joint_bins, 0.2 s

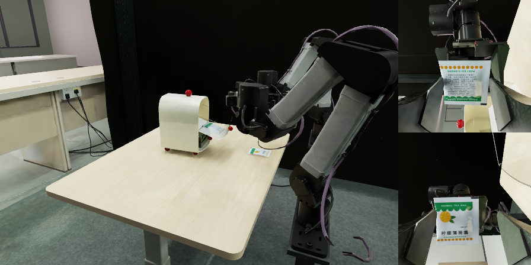R joints 36 90 32 57 -33 91, 253 20 192, 37 93 -3, -4 -2 -100, 86. L joints -25 71 19 52 68 91, 212 51 205, -6 -100 0, 1 0 -100, 65. Camera 23 883 419, 40 -85 -34, -91 -42 0

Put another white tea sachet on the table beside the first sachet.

132 130 129 128 133 127 254 128 128 128 128 128 128 183
